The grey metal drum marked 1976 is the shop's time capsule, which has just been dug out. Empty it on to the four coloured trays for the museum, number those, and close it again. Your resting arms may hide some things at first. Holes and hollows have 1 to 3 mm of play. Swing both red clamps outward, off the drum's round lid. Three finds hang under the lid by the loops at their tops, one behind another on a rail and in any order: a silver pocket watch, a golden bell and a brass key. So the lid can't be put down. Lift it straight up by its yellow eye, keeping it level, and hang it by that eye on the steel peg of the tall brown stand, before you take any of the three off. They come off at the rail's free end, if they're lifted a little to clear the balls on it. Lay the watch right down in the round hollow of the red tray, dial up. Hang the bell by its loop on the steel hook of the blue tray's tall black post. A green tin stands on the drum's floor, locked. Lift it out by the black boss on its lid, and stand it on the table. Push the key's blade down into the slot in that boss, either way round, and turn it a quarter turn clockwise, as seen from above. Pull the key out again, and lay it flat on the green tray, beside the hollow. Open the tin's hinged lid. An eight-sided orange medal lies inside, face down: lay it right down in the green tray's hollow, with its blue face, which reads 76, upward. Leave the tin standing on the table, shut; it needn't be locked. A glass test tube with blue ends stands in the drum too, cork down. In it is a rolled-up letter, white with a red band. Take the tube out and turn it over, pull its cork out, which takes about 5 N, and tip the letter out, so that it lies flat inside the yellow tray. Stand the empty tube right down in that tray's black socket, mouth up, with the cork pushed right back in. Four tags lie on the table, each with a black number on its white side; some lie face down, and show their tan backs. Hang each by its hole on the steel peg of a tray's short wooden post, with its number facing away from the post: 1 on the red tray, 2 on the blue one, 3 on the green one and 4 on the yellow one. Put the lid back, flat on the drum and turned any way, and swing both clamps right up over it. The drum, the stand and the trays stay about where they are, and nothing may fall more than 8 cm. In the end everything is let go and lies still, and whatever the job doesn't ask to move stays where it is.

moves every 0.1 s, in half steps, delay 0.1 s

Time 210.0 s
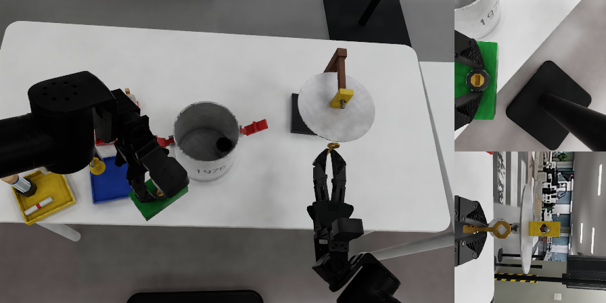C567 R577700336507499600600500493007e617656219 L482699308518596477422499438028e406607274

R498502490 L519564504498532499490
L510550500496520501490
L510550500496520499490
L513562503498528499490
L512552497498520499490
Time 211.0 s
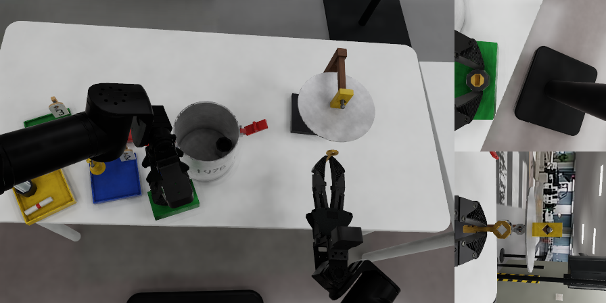C567 R576701333507500600600500493007e617656218 L487722309511595470406500466028e424621281

L501526494
L499522494
L499520494
L501516494
L501516494
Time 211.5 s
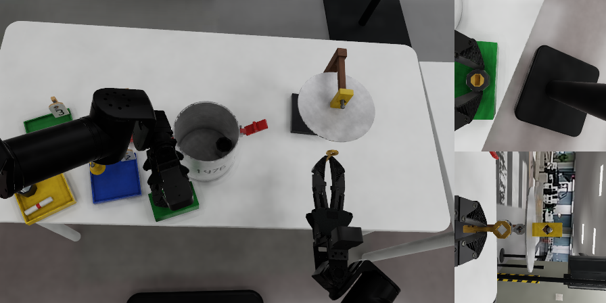C567 R576701333507500600600500493007e617656218 L487727309511595470406500466028e426624281

L501516494
L499516494
L501512494
L501508494
L499506494
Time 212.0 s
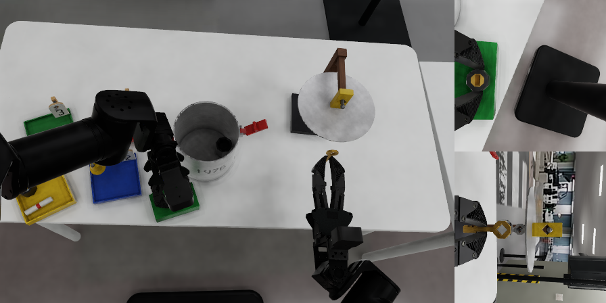C567 R576701333507500600600500493007e617656218 L488729310511595470406500466028e427625281

L499506494
L499506494e499512496
L499506494
L499504496
L499502496
L497502497
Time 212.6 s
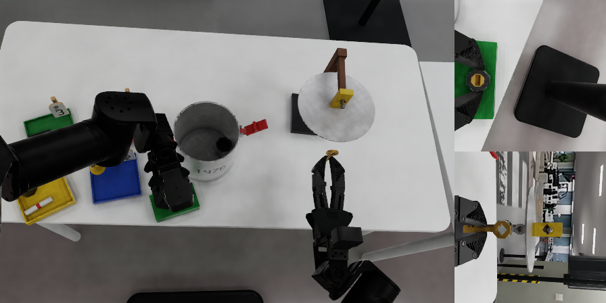C567 R576701333507500600600500493007e617656218 L488730309511595470406500466028e427626280

L498502499
hold
hold
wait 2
R469506497500484498494 L500500498500502500514
R439512494497468497494 L500500498500502500513
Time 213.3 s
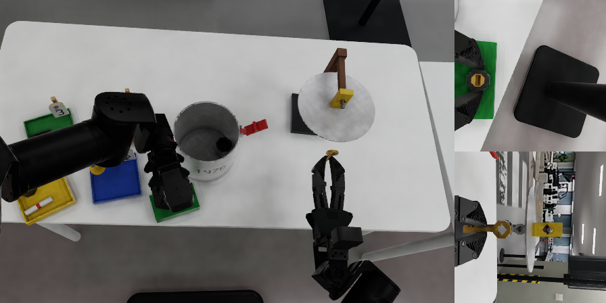C567 R575701333504500600600500496007e617656218 L488730309511595470406500466028e427626280

R458510497497478497494 L500500500500500500511
R461508499500478498494 L500498502500500500506
R437512496500468498494
R460510497500478498494
R465500498500480498494 L502468500
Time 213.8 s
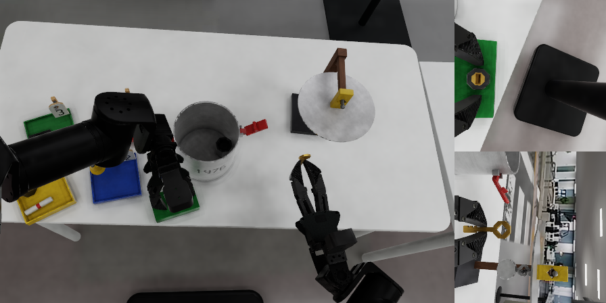C567 R560704331479501598598498521007e618654219 L487730309511595470406500466040e426626280

R448498496499470496494 L502438501
R459496499500476498494 L503446505
R460486497500476498494 L497452505511512495500
R445474492497466497494 L488446501521522493500
R437464492499462496494 L488436503524526490500
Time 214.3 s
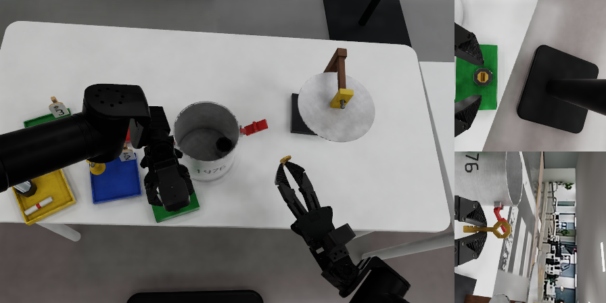C567 R548703329456504590590497544007e621652222 L486719309510596474404502472040e420620280

R437458494499462496494 L492436500524528490500
R465476498500478498494 L496460499515518492500
R465472498501478498494e506490507 L498458499515518492500
R444470490497466497494 L490448502521524493500
R467472499500480500494 L497460503515516494500e469488483
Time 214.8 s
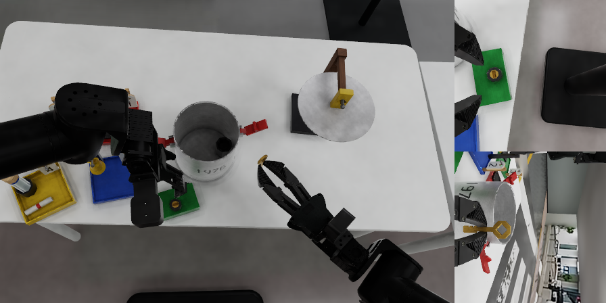C567 R534696326432507573572495569007e624646226 L483706309513599489401512493040e409611276

R466468502502480500494 L496460501515516492500e468492479
R446468490499466496494 L491448498521524491500
R439456494499462496494 L490436500524526490500
R439456496500462498494 L492434500526528490500
R439456494500462498494 L488436501526528490500
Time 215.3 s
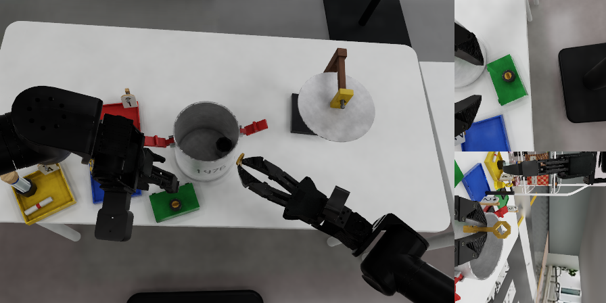C567 R522688323414510550550495587007e625643232 L480694310518598504403518516040e400606269

R439458496500462498494 L490434500524528490500
R463472500502478500494 L496460501515516494500
R464472502501480498494 L494460501515516494500
R449470491497468497494 L490446500521524493500
R437454496500462498494 L486434503525526492500
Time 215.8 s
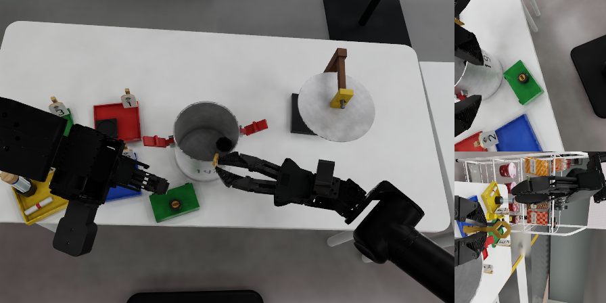C567 R509681319403512523523496597007e621644241 L477682309527595517410519538040e391602261

R439458496500462498494 L490434500526526490500
R464472502500480500494 L494460501515516494500
R464472502500480498494 L494460499515516494500
R451472491499466496494 L490446500523524493500
R461468501502478500494e460508540 L492460502516514496500
